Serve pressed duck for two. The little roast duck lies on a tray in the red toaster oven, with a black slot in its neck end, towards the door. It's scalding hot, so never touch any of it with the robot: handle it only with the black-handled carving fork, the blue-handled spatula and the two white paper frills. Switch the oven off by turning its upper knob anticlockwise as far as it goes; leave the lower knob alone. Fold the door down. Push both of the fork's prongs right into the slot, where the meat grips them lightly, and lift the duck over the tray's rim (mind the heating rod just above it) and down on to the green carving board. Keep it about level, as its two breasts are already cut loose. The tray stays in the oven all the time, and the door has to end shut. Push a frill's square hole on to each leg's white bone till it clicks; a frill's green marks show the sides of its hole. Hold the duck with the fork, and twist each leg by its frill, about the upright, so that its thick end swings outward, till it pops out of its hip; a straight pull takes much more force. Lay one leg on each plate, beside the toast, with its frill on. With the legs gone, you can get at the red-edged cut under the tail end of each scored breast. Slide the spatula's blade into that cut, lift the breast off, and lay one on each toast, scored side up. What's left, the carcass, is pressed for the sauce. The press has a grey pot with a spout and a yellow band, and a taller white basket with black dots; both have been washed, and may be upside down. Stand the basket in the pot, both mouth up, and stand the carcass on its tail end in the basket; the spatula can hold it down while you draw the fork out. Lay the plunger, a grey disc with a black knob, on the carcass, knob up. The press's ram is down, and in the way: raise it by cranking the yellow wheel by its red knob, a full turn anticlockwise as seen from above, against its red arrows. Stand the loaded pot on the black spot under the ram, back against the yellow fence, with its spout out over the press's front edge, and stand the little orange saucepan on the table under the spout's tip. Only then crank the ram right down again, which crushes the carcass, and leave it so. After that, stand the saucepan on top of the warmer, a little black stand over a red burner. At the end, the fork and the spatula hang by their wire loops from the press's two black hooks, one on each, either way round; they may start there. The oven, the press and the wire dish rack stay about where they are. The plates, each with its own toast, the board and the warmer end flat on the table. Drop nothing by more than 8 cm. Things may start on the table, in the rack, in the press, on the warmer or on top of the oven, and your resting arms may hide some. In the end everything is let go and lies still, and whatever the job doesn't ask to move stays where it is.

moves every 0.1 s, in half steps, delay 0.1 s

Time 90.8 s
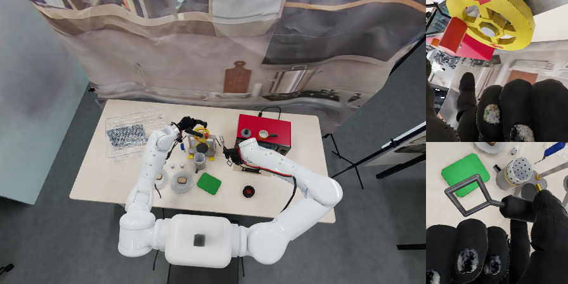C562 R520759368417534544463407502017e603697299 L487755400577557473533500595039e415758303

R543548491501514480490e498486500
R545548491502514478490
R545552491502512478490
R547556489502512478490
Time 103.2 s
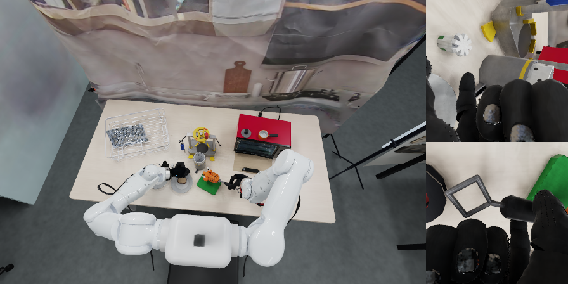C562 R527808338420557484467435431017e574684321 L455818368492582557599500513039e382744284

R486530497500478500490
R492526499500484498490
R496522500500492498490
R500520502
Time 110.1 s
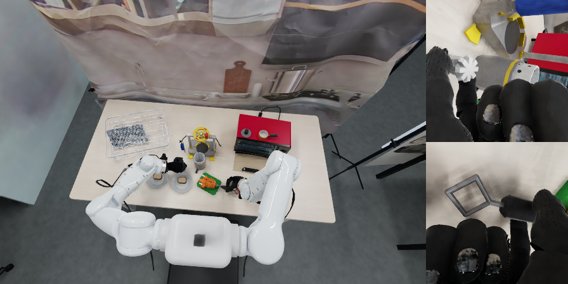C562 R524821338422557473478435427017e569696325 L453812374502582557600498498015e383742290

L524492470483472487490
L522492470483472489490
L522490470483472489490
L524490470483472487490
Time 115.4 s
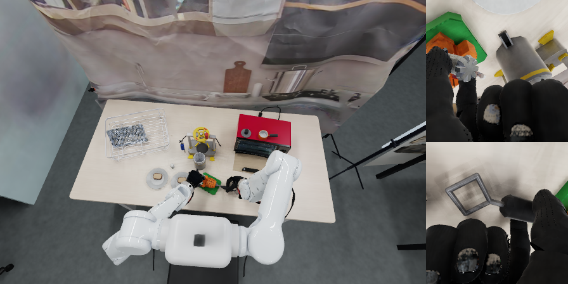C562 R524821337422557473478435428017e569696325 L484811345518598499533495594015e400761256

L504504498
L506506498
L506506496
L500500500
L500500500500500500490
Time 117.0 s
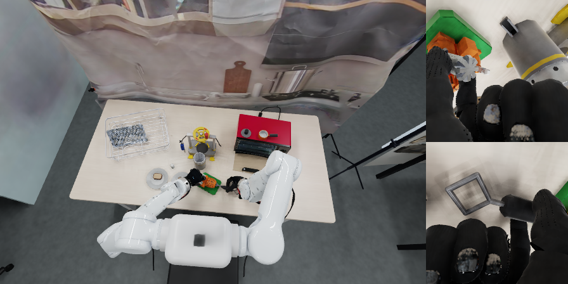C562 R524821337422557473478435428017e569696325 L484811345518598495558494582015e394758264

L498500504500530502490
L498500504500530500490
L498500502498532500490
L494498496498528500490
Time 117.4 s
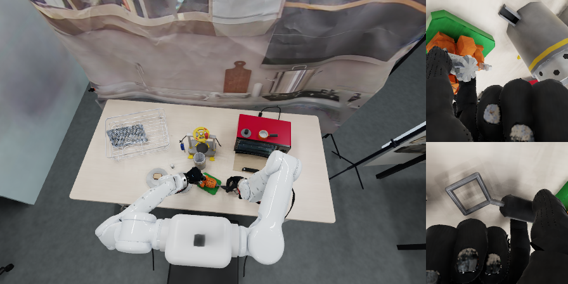C562 R524821337422557473478435428017e569696325 L484811346516598491574494567015e391756271

L489496491500522500490
L485484487500510500490
L481470487
L485450489
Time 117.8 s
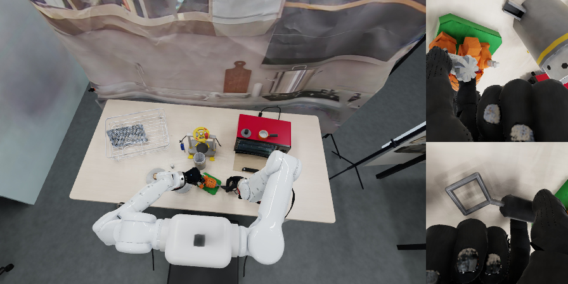C562 R524821338422557473478435427017e569696325 L482809344515598488582495557015e388753274

L489438493
L494458498
L498482500
hold
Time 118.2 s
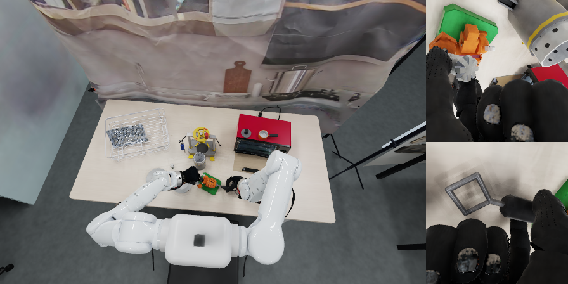C562 R524821337422557473478435427017e569696325 L480801342515598488582494557015e385750273

L498496502
L498498502
L498498502
L498496502
L498496502
L498498502
L498498502
L498496502
L498496502
L498498502
L498498502
L498496502
L498496502
L498498502
L498498502
L498496502
L498496502
L498498502
L498496502
L498496502
L498498502
L498498502
L486498501500484500490
L474500502500468500490
L468502496498462498490
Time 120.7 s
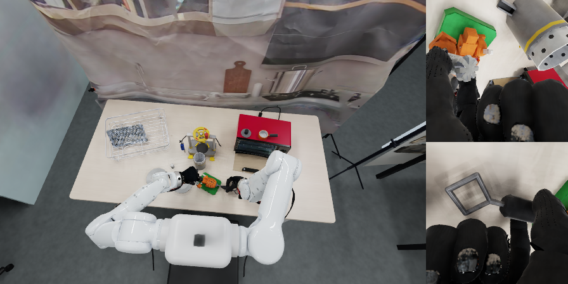C562 R524821337422557473478435428017e569696325 L478801342516598490577494564015e384749270

L469502494498462498490
L470502496498462500490
L470500496498462498490
L472500496498462498490
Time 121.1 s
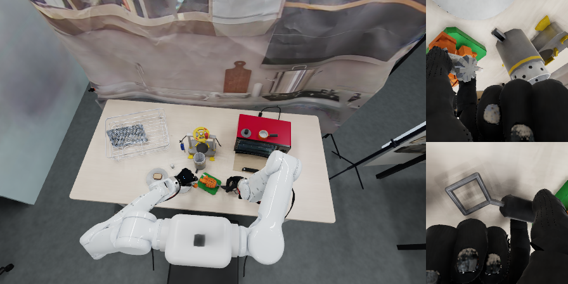C562 R524821337422557473478435428017e569696325 L472802342519598493556495583015e382747261

L472500496498462498490
L474500496498462498490
L472500498498460498490
L472500498498462498490
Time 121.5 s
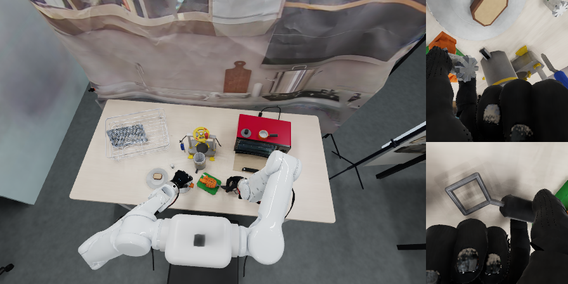C562 R524821337422557473478435428017e569696325 L466803341521598497530496595015e384747252

L472500498498462498490
L472500498498460498490
L474500496498460498490
L474500498498462498490
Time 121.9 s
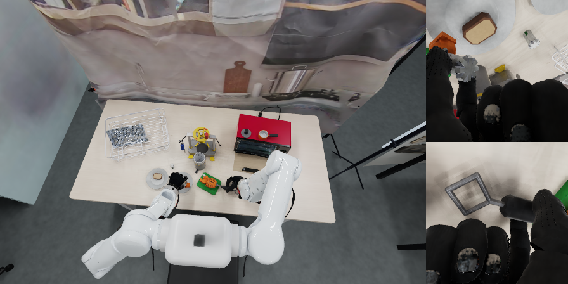C562 R524821337422557473478435428017e569696325 L459804341522598502502498600015e388750245

L474502496498462498490
L474502496498462498490
L478502496498466496490
L488500499498478496490
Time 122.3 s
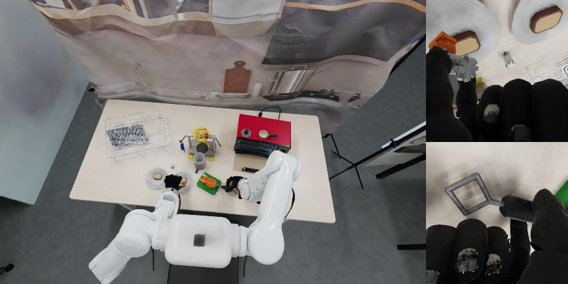C562 R524821337422557473478435428017e569696325 L453805340522597507474499597015e395753239

L492506501500488498490
L494510502500492500490
L494514500500492500490
L494512500500492500490
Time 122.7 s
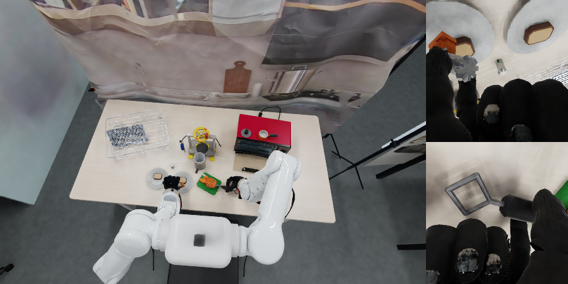C562 R524821337422557473478435428017e569696325 L452807340522597508465500594015e399754237

L494512500500494500490
L496512500500494500490
L498506500
hold
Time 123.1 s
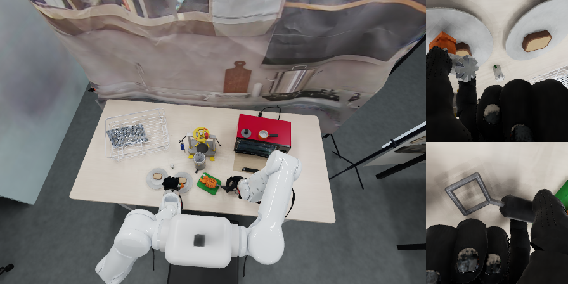C562 R524821337422557473478435428017e569696325 L451809340522597509461500592015e401755237

L498498504
L498498504
L498498502
L498496502
L498496502
L498498502
L498498504
L498496504
L498496502
hold
L498498502
L498498504
L498496502
L498496502
L498498502
L498496504
L498496504
L498498502
L498498502
L498496504
L498496504
L498498502
L498498502
L498502504
L498508504500502500490
L498508504
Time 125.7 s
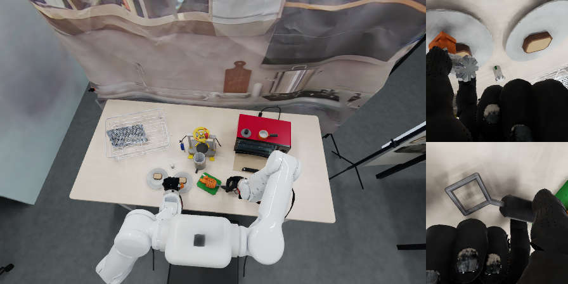C562 R524821337422557473478435428017e569696325 L451810340522597509461500592015e401755237

L496508506
L496510506500502500490
L496508506
L496506504
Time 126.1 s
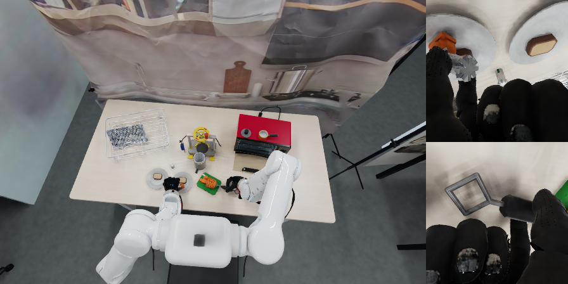C562 R524821337422557473478435428017e569696325 L451812340522597508462501593015e401756237

L496506504
L498508504
L498510504
L498510502
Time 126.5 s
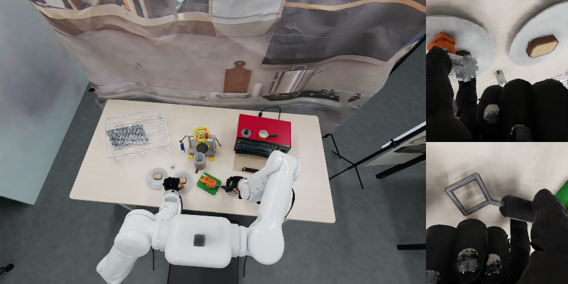C562 R524821337422557473478435428017e569696325 L451814341522597509463500593015e401756237

L500500500
L500500500500500500490
L500498500
hold
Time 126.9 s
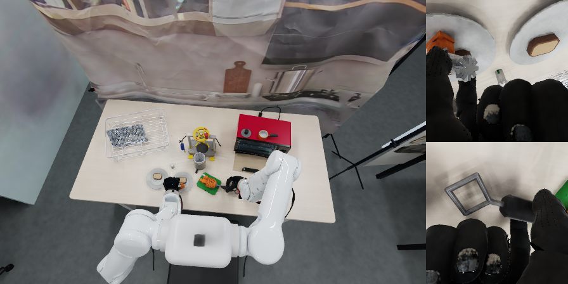C562 R524821337422557473478435428016e569696325 L451814341522597509463500593015e401756237

hold
hold
L500500500500500500514
L500498500
L500498500500500500512
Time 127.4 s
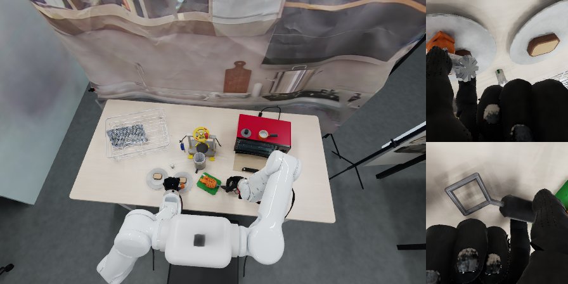C562 R524821337422557473478435428016e569696325 L451814341522597509463500593018e401756237

hold
L498498502500500500515
L498498502500500500514
L496474500500500500507
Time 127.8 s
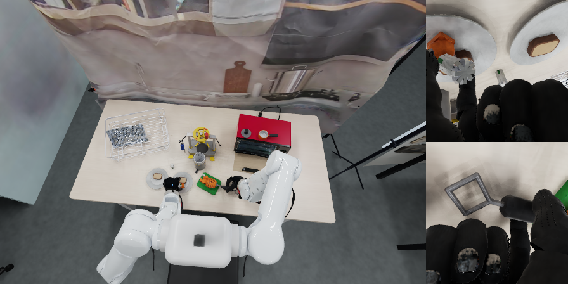C562 R524821337422557473478435428016e569696325 L451814341522597509463500593033e401756237

L492450499
L492440507504506504500
L495444512507510508500
L502470526507518516500
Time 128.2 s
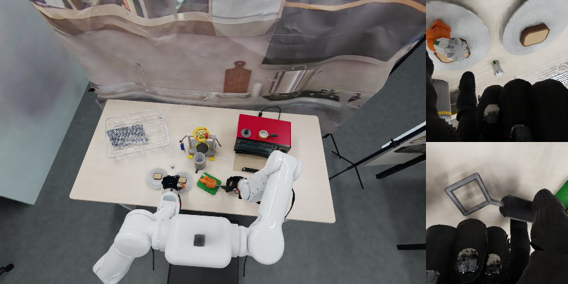C562 R524821337422557473478435428016e569696325 L450805341521597509465499594036e398754238

L509494537509526519500
L509510539510528521500
L507514538510528523500
L507514536508526525500
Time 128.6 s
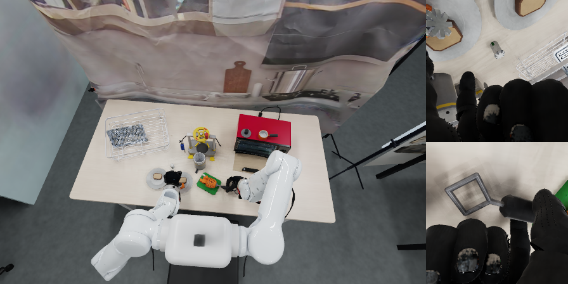C562 R524821337422557473478435428016e569696325 L452804347509599512483489598036e395755244

L505514536508526525500
L503516536506528526500
L499516536506528526500
L497516536506526526500
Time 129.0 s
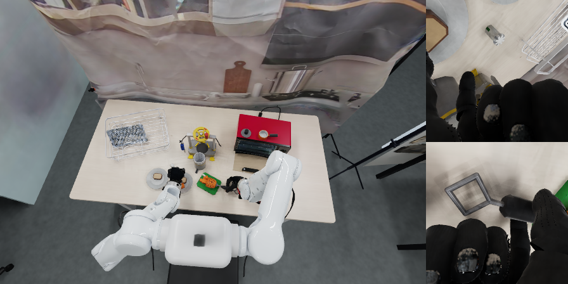C562 R524821337422557473478435428016e569696325 L453807354494598517505483598036e392755252

L494518534506524526500
L490518535504524528500
L486520533502524528500
L483518535502524530500
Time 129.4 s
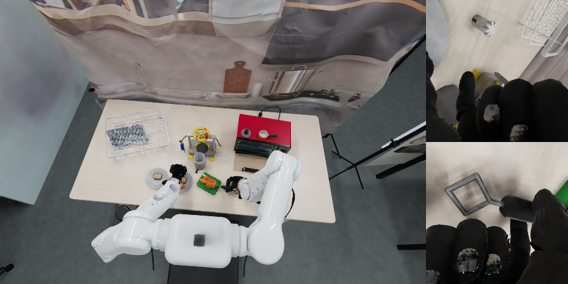C562 R524821337422557473478435428016e569696325 L452811361479595522526484595036e390755260

L479520536502524530500
L474518534500520528500
L474516528500516524500
L480512524499512520500
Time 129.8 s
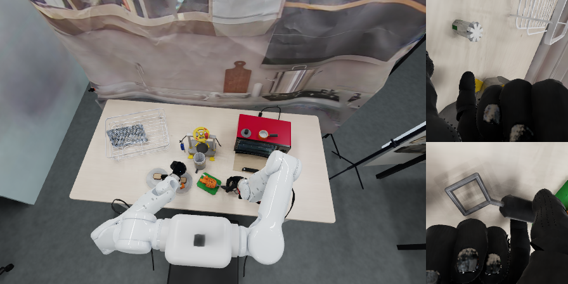C562 R524821337422557473478435428016e569696325 L448814366465590527542489590036e389754266

L481510517499510516500
L483506515499508512500
L485506513499506510500
L487504513501506510500
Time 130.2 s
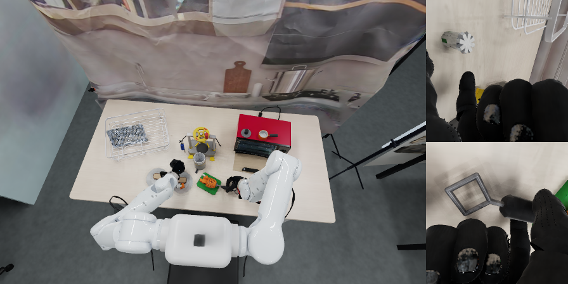C562 R524821337422557473478435428016e569696325 L444816370457586529549495587036e388753270

L489504511501506510500
L487504511499504508500
L489504509499504508500
L492502507
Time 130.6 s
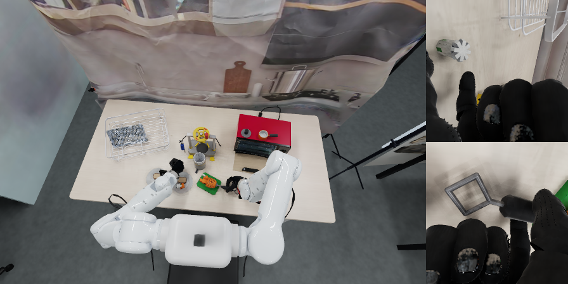C562 R524821337422557473478435428016e569696325 L442817372453583530553499585036e387752272

L498502502
L498500502
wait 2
L492514505502502500500
L485528509504506500500
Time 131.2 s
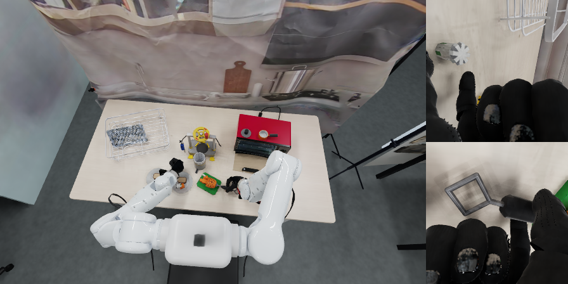C562 R524821337422557473478435428016e569696325 L441818372452582531554500584036e387752273

L480532507
L482524507
L492512507500498500462
L500502504500500500462
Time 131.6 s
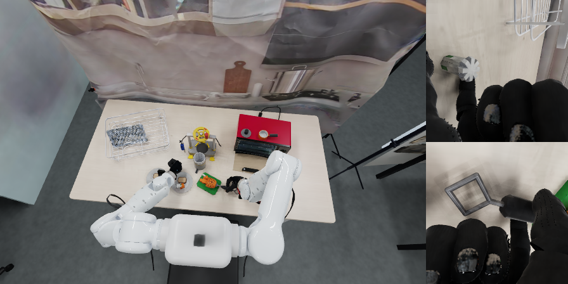C562 R524821337422557473478435428016e569696325 L438823374452582533556499583026e387752273

L500500502500500500489
L500500502500500500489
L500500500500500500489
L500484500
L500470500
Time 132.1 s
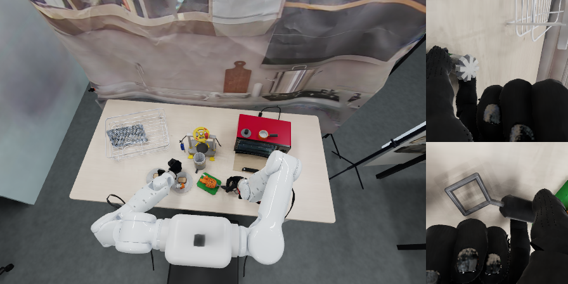C562 R524821337422557473478435428016e569696325 L438823374452582533555499583015e387752273

L500460502
L500458502
L500460502
L500460502
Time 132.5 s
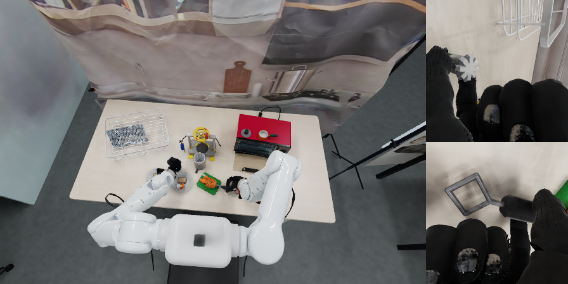C562 R524821337422557473478435428016e569696325 L438816374452582533556499583015e385750273

L500474502
L500488502
hold
hold
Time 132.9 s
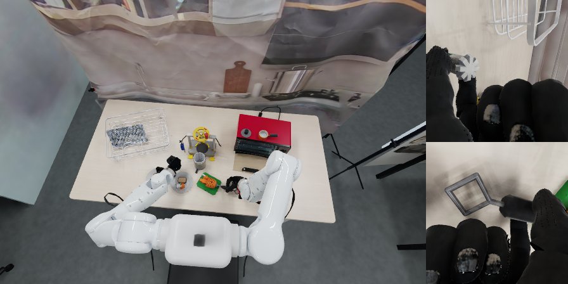C562 R524821337422557473478435428016e569696325 L439812374452582533556499583015e384749273

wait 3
L524496492499508486490
L547490483498518474490
L557484478498522470490
L555484478496520470490
L555484480496520470490
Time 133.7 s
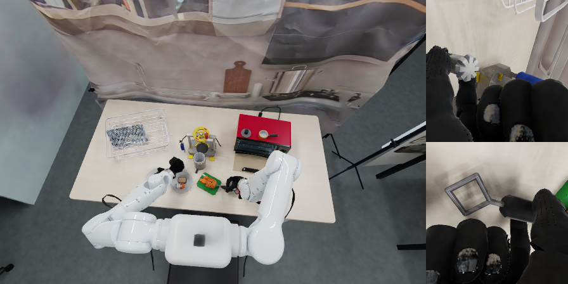C562 R524821337422557473478435428016e569696325 L448810370472589535564490576015e382747272

L555484482498520470490
L553488480498520470490
L553490480496520470490
L553490480496520470490
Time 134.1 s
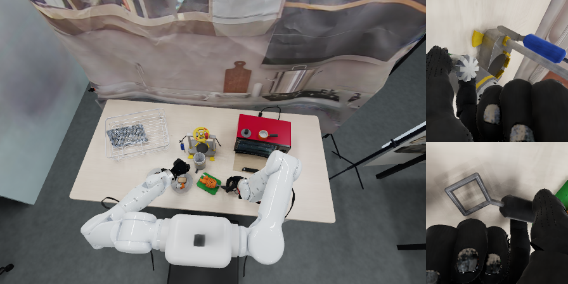C562 R524821337422557473478435428016e569696325 L460807366498594535572477566015e381746271

L555488480498520470490
L557490480496520470490
L555492480496520472490
L533496490499512484490
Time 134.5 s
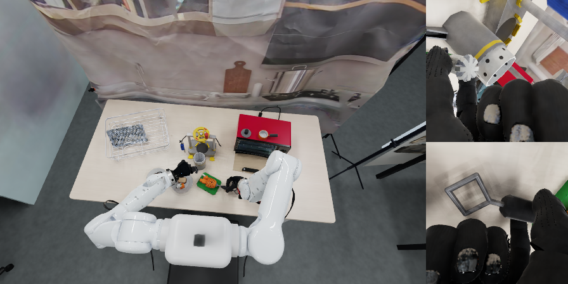C562 R524821337422557473478435428016e569696325 L471804361524592531574462556015e384749272

L527500490497508486490
L533498488497510484490
L533500488499510486490
L525500490499508488490
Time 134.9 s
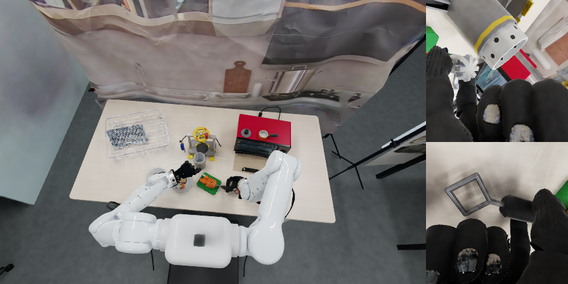C562 R524821337422557473478435428016e569696325 L478803359536589528573454551015e386751273

L516502495500506494490
L512506497
L512510497
L514512495
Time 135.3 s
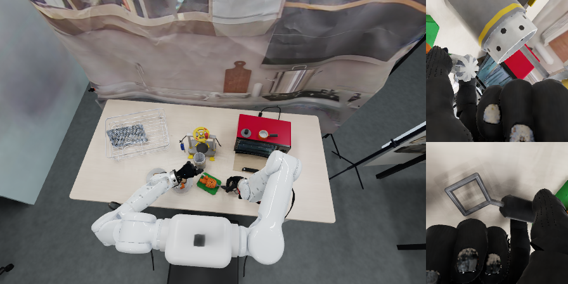C562 R524821337422557473478435428016e569696325 L481803358540588526573452548015e388753274

L512510495500500498490
L514510495
L512510495
L508506497
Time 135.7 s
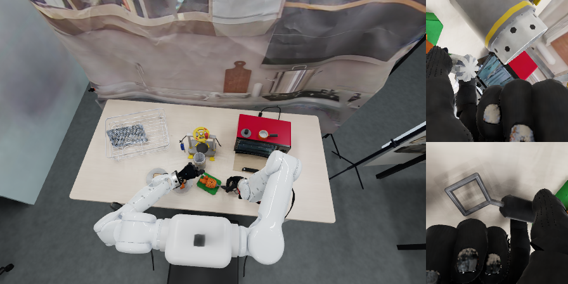C562 R524821337422557473478435428016e569696325 L483805357541587526573452549015e390754274

L504502500
hold
hold
hold
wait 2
